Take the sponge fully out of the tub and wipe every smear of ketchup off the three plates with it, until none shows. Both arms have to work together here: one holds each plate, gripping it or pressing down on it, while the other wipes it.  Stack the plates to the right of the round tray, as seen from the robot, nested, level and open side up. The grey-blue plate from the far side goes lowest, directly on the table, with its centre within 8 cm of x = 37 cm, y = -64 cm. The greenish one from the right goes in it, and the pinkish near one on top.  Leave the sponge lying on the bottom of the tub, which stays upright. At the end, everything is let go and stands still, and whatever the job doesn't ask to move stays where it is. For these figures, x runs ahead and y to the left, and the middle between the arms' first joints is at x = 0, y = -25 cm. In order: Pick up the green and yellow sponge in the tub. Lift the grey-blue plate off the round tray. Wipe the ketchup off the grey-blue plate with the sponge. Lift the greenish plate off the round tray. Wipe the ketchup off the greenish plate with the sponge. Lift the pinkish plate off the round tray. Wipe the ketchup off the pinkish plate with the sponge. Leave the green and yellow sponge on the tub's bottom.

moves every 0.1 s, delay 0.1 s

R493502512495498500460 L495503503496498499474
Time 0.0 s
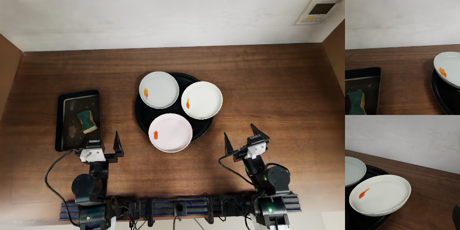C568 R556652302474508596595485527094 L439653296492509599600503508094

R485504523490495500460 L490506505491497497474
R480511532483493500460 L485505507488495496488
R478501535485493500470 L484494508490495496500
R479490534490494501483 L487483509494496497500
R477488535491493501500 L487483510494496497500
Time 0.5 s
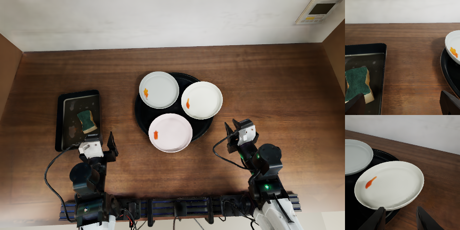C568 R550659312468528591593490536027 L434661298486530594599501514069

R476488537491493502500 L486484510493496496500
R475487537491493503500 L485486510493496496500
R473490536490491503500 L484487511493496496500
R471490537489491504500 L484488512492496496500
R471491536489491504500 L485488513492496496500
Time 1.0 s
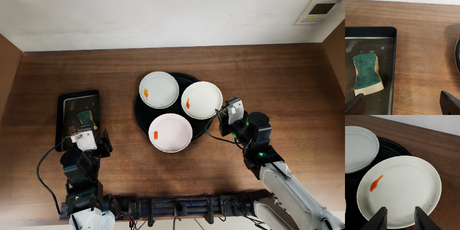C568 R543662326462546580590497544026 L428664300482548586598498521069

R470491537489490504500 L484487513492496497500
R469490538489490504500 L482487514492495497500
R469490537490490504500 L481487514493494498500
R468491536490490504500 L480488514493494498500
R468492537489490504500 L479489513492493498500
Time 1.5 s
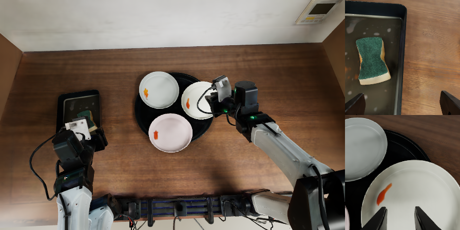C568 R534665341455562564585509552026 L423667303483566573596496527069

R468492537489490504500 L478488514492493499500
R468492537490490504500 L477488515492493499500
R467492538490489504500 L476490515491492499500
R468493537490489504500 L476490515492492499500
R467496537490489504500 L476492515492492499500
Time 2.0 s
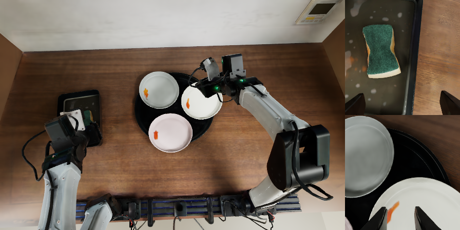C568 R525667355449574544580523555026 L418670306483580557594496533069

R466498536490489504500 L475494515492492499500
R467499535492489504500 L476495515492492499500
R474497524496492504500 L480492512496493500500
R478502515500494504500 L484497510500494501500
R480506509501495504500 L487502509501495502500
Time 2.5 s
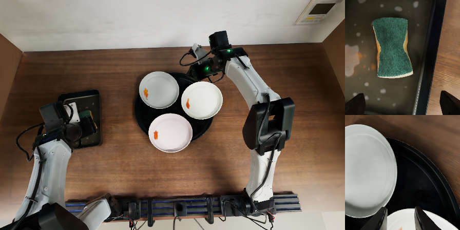C568 R517670368445579527575533557026 L412673308484589543592498539069

R480510507500496504500 L488507509501496502500
R481512506500496503500 L490509506500497501500
R483509505500497503500 L492509503500497501500
R485504506501497503500 L493509501500497500500
R486502506502497503500 L494510499499497500500
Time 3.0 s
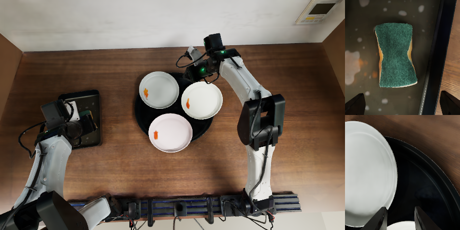C568 R513676369444580524574534558026 L410676311482588543591499541069

R486502506502498503500 L494510499499497500500
R486503506501498503500 L495510499499497500500
R486505504500498503500 L494510499499497500500
R487503504500498503500 L494507499500497500500
R488500504501498503500 L495504500
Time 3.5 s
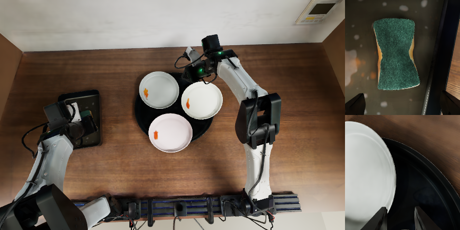C568 R512679370444579523573534559026 L410679311483589542591499541069

R489496504501498503500 L495502500
R489495504502498503500 L495501500
R489495503501498503500 L495501500
R489497502501498503500 L495501500
R489497502501498503500 L495501500
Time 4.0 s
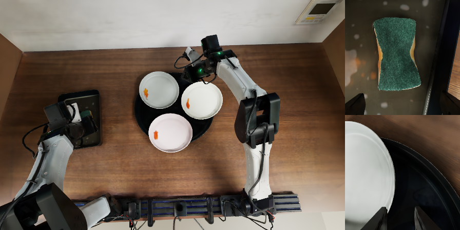C568 R512679370444579523573534559026 L410680311482589542591499541069

R489497502501498503500 L495501500
R490497502501498503500 L495501500
R490497502501498503500 L496501500
R490497502501498503500 L498501500
R490497502501498503500
R490497502501498503500
R491497502500498503500
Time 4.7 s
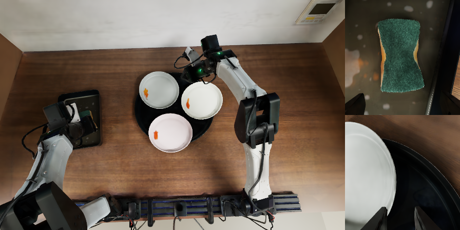C568 R511679370443579523572535560026 L409680311481589542590498543069

R494498501
R497499500
hold
hold
hold
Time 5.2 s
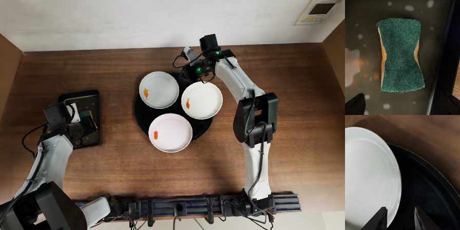C568 R509678371441577523571536561026 L409680311481589542590499543069

R491510503 L496509506499499501500
R482520507 L492518511500497500500
R478528507 L491524512499497500500
R480528505 L493522511
R490517504 L496513506
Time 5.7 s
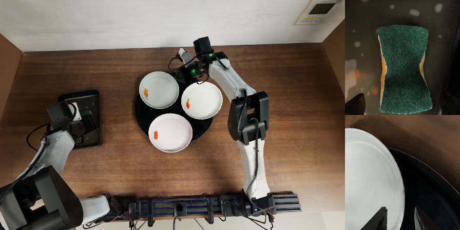C568 R503685372440577521569537562026 L406686314480589542589499545069

R494511506501503499500 L497510505
R495508508502504499500 L496508507
R495511507501503498500 L497510506
R496513504500503498500 L498508504
R500510504500503498500 L497506505
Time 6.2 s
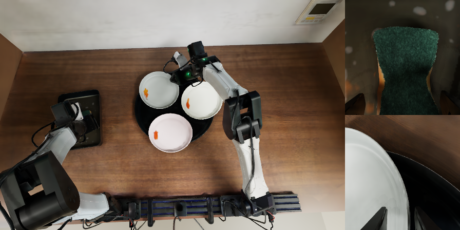C568 R499690373439577521569537562026 L405692317480589541589499546069

R503504504500503498500 L497506505
R504503503500503498500 L497507504
R504503504501503498500 L497506505
R504503503500503498500 L497505505
R504503503500503497500 L498504504
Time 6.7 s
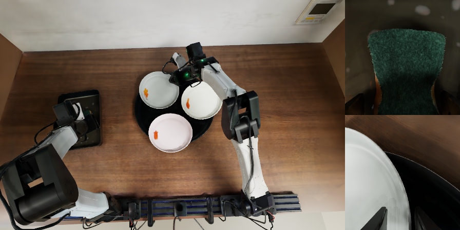C568 R498691373439576522569537562026 L404695318480589541589499546069

R505503502500502497500 L499502503
R504503502500502498500 L499502502
R504503502500502498500 L500502502
R504503502500502498500 L499502502
R504503502500502498500 L499502502
R504503502500502498500 L499502502
R504503502500502498500 L500502502
R504503502500502498500 L499502502
R503503501 L499502502
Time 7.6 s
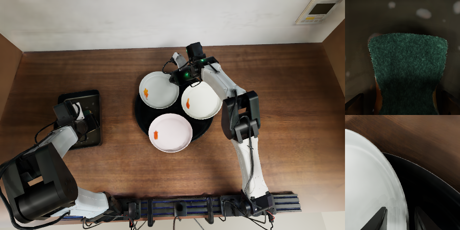C568 R498691374440577522570537562026 L404695318479589542589499546069

R502502501 L500502501
R502502500 L499502501
R502502500 L499502501
R502502500 L500502501
R502502500 L499502501
R501502500 L500502501
R501502500 L500502501
R501502500 L499502501
R501502500 L500502501
L499502501
L500502501
L500502501
L499502501
L499502501
L500502501
L500502501
L499502501
R501500500500500500474 L499502501499499500473
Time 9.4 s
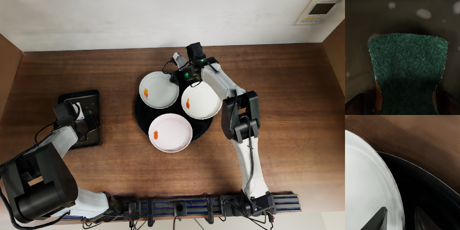C568 R499692374441578523571536561026 L404695319479589542589499546069

R501500500500500500474 L499502501499499500473
R501500500500500500494 L499502500499499500487
L499502500498500500493
L499502500498500500493
L499502500498500500493
L499502500
L499502500
L499502500
L499502500
L499499500
L499496500
L499490500
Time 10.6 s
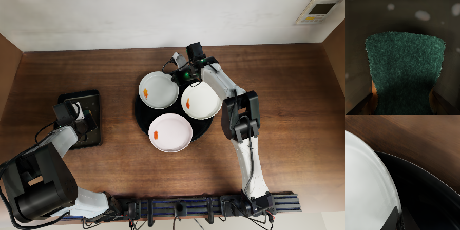C568 R499692374441577523571536561003 L404695319480588542589498546050

L498484501
L498469503
L497454505502500502490
L495456509505500503490
L493448517508501504490
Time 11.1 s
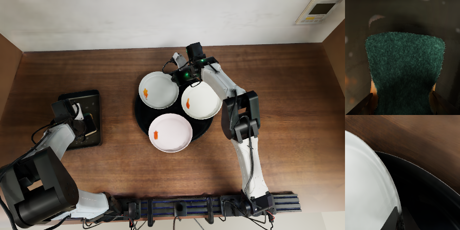C568 R499692374441577523571536561003 L405692315483592534588499547050

L496443516507501504490
L498436516508502504490
L497445518509502505490
L508451522509508505490
L521457523507514504490
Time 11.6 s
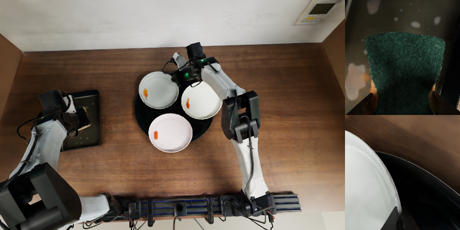C568 R499692374441577523571536561003 L405678317482592536589500546050

L525459524507516504490
L529463529509520505490
L534469530509523505490
L531475525507520504490
L533475527508522503490
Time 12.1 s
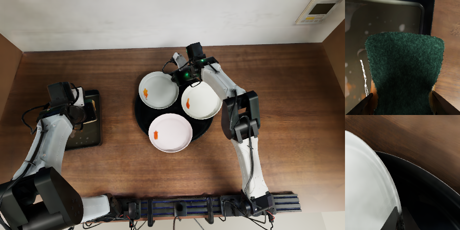C568 R499692374441577523571536561003 L414673323486591539596502529050

L536476530508523503490
L532478528508521502490
L535481528507522502490
L537484528506524502490
L534484526506521502490
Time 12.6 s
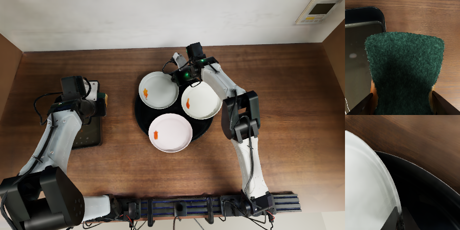C568 R499692374441577523571536561003 L426671329493589544600504507049

L536483527506522502490
L539483529506524502490
L535483526506521501490
L538484525506522501490
L540483526506524501490
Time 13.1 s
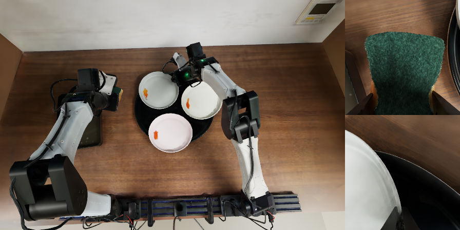C568 R499692374441577523571536561003 L437671337502589546598507484049

L536483524506522501490
L539484523505523500490
L542484524505524501490
L538484522505522500490
L540484521505523500490
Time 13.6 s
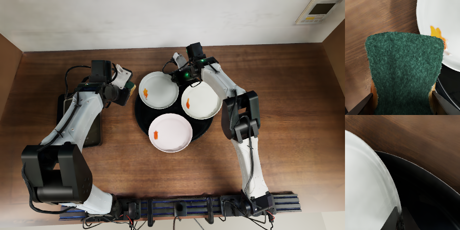C568 R499692374441577523571536561003 L449671345511588546592509461049

L542484523505525500490
L538484521505522500490
L542485520505523500490
L544485521505525500490
L539484520506522499490
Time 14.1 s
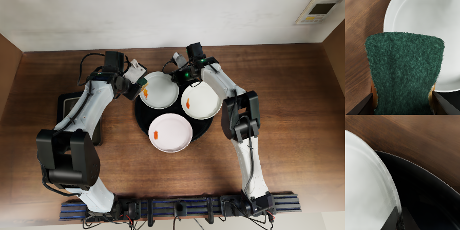C568 R499692374441577523571536561003 L461670351519589542580511441049

L538496517505521499490
L536506515505520499490
L535510514504519499490
L529517509504515498490
L521517508505510498490
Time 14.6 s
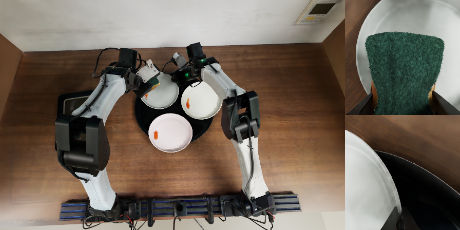C568 R499692374441577523571536561003 L471677357526589538566513426049

L516518503504507498490
L513518494500506498490
L512519493498506498490
L512515496500506498490
L512514497500506498490
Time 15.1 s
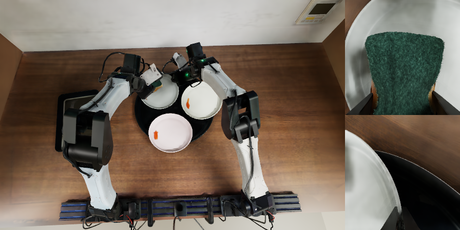C568 R499692374441577523571536561003 L473685359527587541564516425049

L511511495499506498490
L511510495499505498490
L509509497500505498490
L509510497500505498490
L508510496500505499490
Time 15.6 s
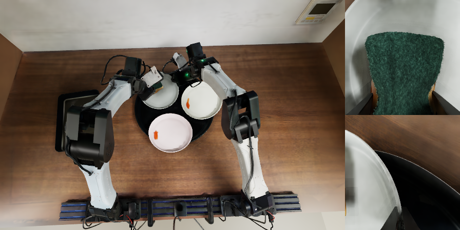C568 R499692374441577522571536561003 L473689360528587541563515424049

L508511496499504499490
L507511496499504499490
L507510496499504499490
L506509495498504499490
L506509494498504500490
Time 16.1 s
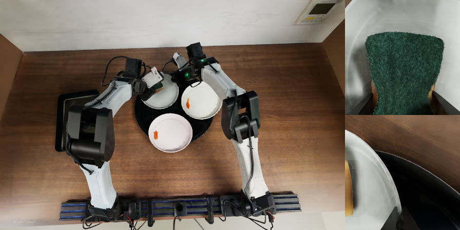C568 R499692374441577522571536561003 L474690360529586542563516424049

L507509494498504500490
L507509494498504500490
L506509494498504500490
L506509494498504500490
L506509494498504500490
L506509494498504500490
L506509494498504500490
L505509494498503500490
L505508495498503500490
L504508494498502500490
L504508494
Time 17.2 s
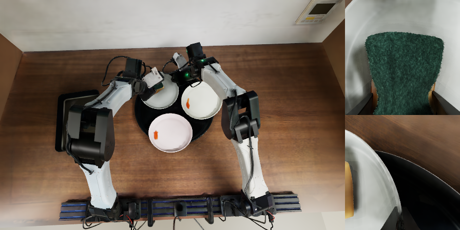C568 R499692374441577522570536561003 L474690360530586542561516423049

L504508494497501500490
L503508494497501500490
L503508495
L503509485
L503510476
L508511472496501500490
L513512471495501501490
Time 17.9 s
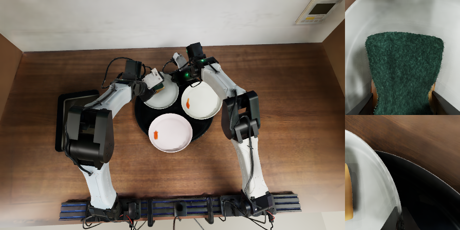C568 R499692374441577522570536561003 L475690359532584545561518423049

L505509484495500501490
L495507495495499501490
L492504508495498501490
L493503518496499501490
L495502524
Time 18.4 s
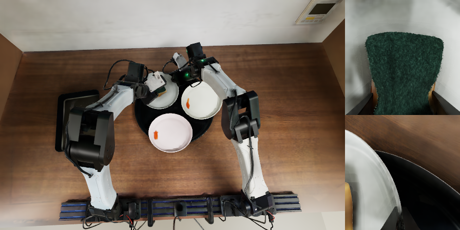C568 R499692374441577522570536561003 L477691357532586540559515421049

L495502527
L492503512
L490505497499497501490
L489507483499497502490
L490508474498497502490
